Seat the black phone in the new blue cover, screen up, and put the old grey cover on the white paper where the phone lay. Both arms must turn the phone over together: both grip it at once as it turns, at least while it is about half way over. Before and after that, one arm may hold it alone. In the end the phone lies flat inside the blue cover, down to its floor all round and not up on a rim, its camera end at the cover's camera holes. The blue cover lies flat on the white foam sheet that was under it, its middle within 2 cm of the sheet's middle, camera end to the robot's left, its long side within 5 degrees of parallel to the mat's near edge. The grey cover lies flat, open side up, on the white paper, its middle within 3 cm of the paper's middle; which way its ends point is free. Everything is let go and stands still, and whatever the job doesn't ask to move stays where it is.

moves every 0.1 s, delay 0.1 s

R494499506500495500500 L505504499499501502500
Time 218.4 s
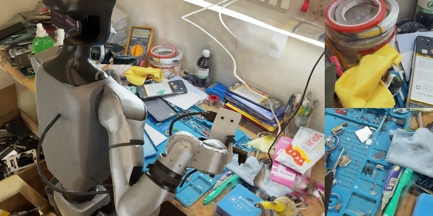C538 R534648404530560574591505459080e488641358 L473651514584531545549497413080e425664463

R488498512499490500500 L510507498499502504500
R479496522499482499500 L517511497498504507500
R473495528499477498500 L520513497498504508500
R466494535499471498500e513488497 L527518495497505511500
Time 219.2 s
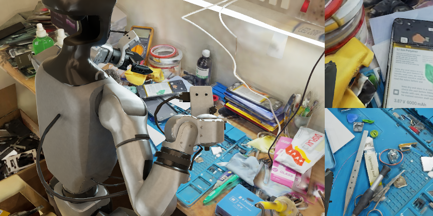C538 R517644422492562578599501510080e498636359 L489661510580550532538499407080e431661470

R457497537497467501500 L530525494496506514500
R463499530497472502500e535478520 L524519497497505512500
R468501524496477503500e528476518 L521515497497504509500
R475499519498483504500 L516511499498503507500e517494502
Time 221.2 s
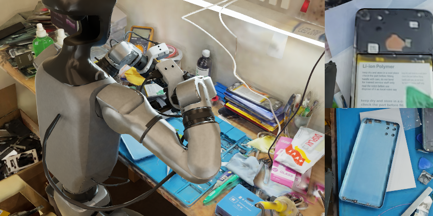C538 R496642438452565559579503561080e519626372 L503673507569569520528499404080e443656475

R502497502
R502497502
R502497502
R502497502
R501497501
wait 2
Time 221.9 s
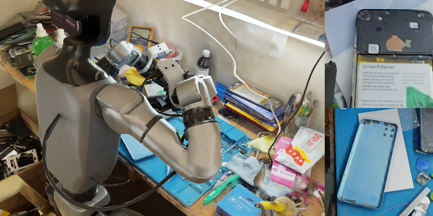C538 R497642439453565560580502561080e519626372 L503673508569569520528499404080e443656475

hold
L500508500
L500515499500501500500
L500518499
L499517499
L500514499
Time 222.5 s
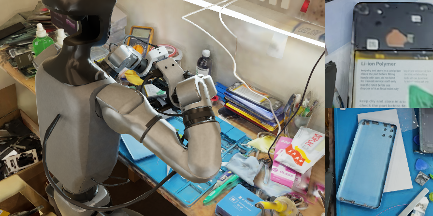C538 R497642439453565560580502561080e519626372 L503676507570569519527499404080e443657473

L500514499
L500510498
L500507498
L499504498
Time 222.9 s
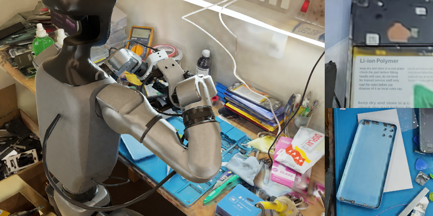C538 R497642439453565560580502561080e519626372 L503679508570569519527500404080e442659472

L499504498
L499504498
L499504498
L499504498
L499504498
L500503498
L500502499
L500502499
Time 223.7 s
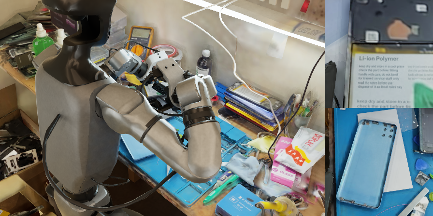C538 R497642439453565560580502561080e519626372 L503680508570569519527499404080e442659471

hold
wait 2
L500501499500501500460
L500500499500501500460
L500500500500500500460
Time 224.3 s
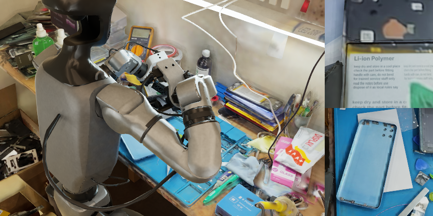C538 R497642439453565560580502561080e519626372 L503680507570569519527499404070e442659471

L500500500500500500460
L500500500500500500460
R501499503501500505500 L500491500500500498490
R502498505502500509500 L500482500501500496490
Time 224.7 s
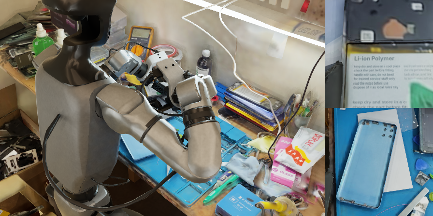C538 R497642439453565560580502560080e519627372 L503680507570569519527499404070e442659472

R502496509503500514500 L499471499498505495490
R503496510503500516500 L498463498495510494490
R504494512504500521500 L496461495489518495490
R504494514505500524500 L494462490483525496490
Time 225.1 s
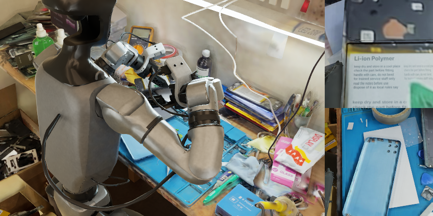C538 R498640442443554562578514560080e519630374 L501672508573567512520495402070e440655477

R505492516505500527500 L491464490479528497490
R505492516505499528500 L490464489478530497490
R505492516505499528500 L489463488477530496490
R505492516506499529500 L488462488477530496490
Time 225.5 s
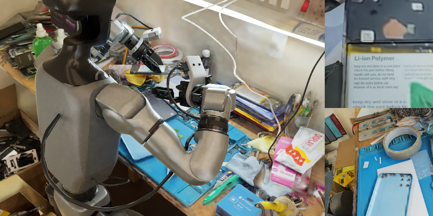C538 R500637447431532565572533561080e519635378 L499661506574564478492475403070e437645488

R504490516506499529500 L488455487474525492490
R504489515506498529500 L488448484471521489490
R504489515506498529500 L495449481473503484490
R504489515507498529500 L501454483476486482490
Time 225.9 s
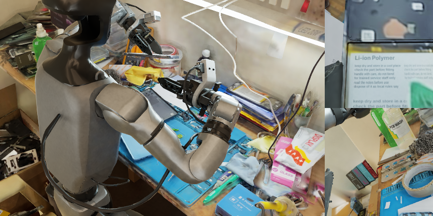C538 R502635453425502566557552563080e517642385 L495645501563548440461453421070e436625495

R503489516507499529500 L507463481483475483490
R503489517507499528500 L512457481489472481490
R501490520507498528500 L512454484494470481490
R499493523507498528500 L512451487497468481490
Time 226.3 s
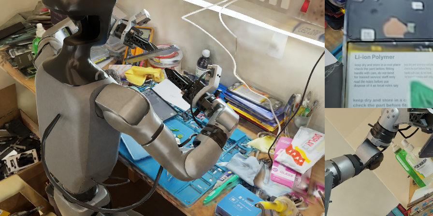C538 R505632460432468566533566567080e513649393 L495639496586525456478441423070e420629493

R495497527507498529500 L512450491498467481490
R493499530507499528500 L510452493498467481490
R491500531507499526500 L507458496498470483490
R490501531507499525500 L502466500500473487490
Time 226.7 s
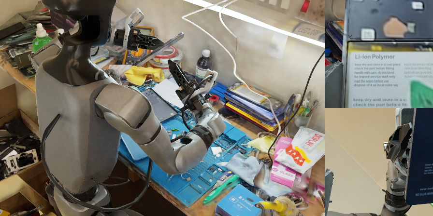C538 R504632470449441563508569572080e507654403 L501629491599509491499439421070e414641486

R491501526506499521500 L499478504501478493490
R492500522505498517500 L500483502499484494490
R493498515505498512500 L499491503500491496490e510510494
R492497512504498509500 L499492502500496497490e507507496
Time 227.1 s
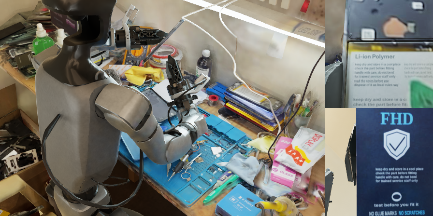C538 R503634479467427560491566575080e501656412 L501623490599501515512437423070e419650482

R493496506504498504500 L498494504501498498490
R493494502503498501500 L498494503
R493493500503498499500 L499494503
R492493500503498499500 L499495502
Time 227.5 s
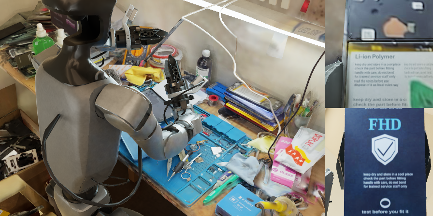C538 R503635481472425560487565575080e499656415 L501623491599501517513437423070e420651481

R492493500503498499500 L499495502
R492493500503498499500 L499495502
R492493500503498499500 L499495502
R493493500503498499500 L499495502
R493493500503497499500 L499495502
R492493500503497499500 L499495502
R492493500503497500500 L499495502
R492493500503497499500 L499496502
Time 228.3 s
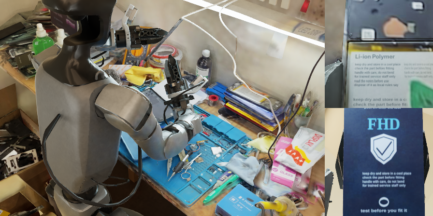C538 R503635481472425560488565575080e499656415 L501622491599500517513437423070e421651481

R492493500503498499500 L499497501
R492493500503498499500 L499497501
R492493500503498499500 L499498501
R492493500503497499500 L500498501
R492493500503497499500 L500498501
R492493500503497499500 L500498501
R492493500503497499500 L500498501
R492493500503497499500 L500498501
R494494500502498499500
R495494500 L500498501
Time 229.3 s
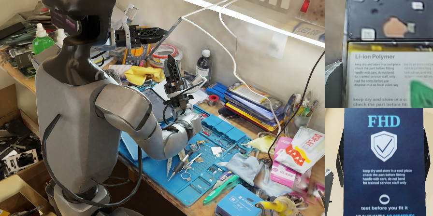C538 R502635481471425559487564576080e499656415 L501622491598499517513437423070e421651481

R495494500 L499498501
R495495500
R495495500
R496496500
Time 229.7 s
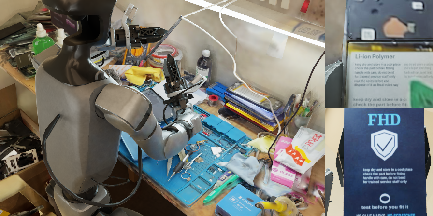C538 R502634481471425559487564576080e499656415 L501622491598499517513438423070e421651481

R496496500
R497496500
R497496500
R497497500
R491492502
R486487505502498499500
R484485505502498499500
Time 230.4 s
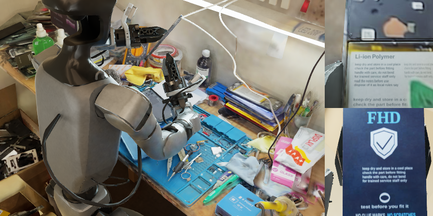C538 R500633482470425559487564576080e499656415 L501621491598499517513438423070e420651481

R486487505
R487488504
R489490503
R493493501
